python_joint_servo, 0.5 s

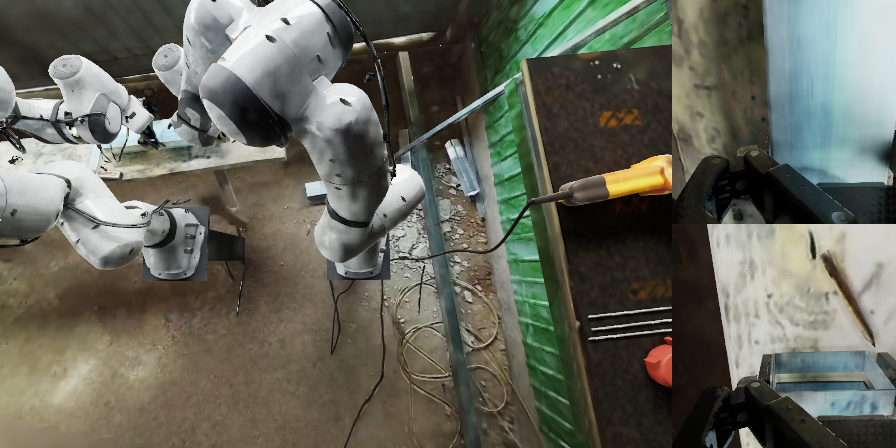R joints 38 24 13 -129 -12 152 -37, 333 137 25, 0 0 -100, -99 -10 0, 76. L joints -50 -4 65 -171 18 168 81, 311 344 29, 1 0 -100, 100 9 1, 77. Camera -96 -218 946, 12 0 -99, 0 -100 0
right.servo_j([0.657, 0.421, 0.233, -2.249, -0.209, 2.658, -0.651])
right.gripper.move(0.076)
left.servo_j([-0.868, -0.074, 1.140, -2.979, 0.309, 2.938, 1.406])
left.gripper.move(0.077)

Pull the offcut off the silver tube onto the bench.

right.servo_j([0.582, 0.203, 0.275, -2.359, -0.095, 2.557, -0.709])
right.gripper.move(0.036)
left.servo_j([-0.759, -0.150, 1.060, -2.963, 0.474, 2.855, 1.271])
left.gripper.move(0.036)
